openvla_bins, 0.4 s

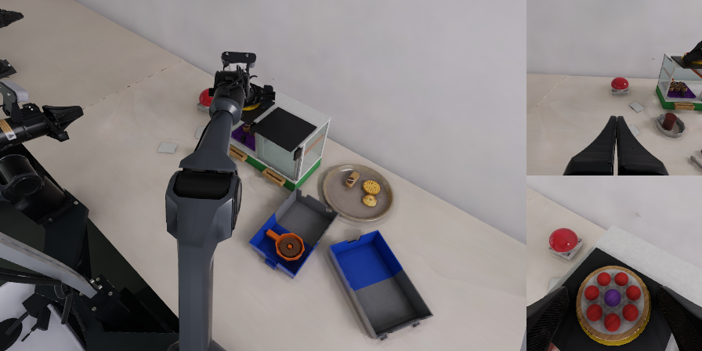R -47 -214 788, 6 -17 98, 100 7 -5, 96. L -459 -157 710, 60 -46 66, 79 49 -38, 0. Camera 698, 0 -63 -78

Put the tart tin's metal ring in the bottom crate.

121 132 90 125 128 127 249 128 128 128 128 128 128 0
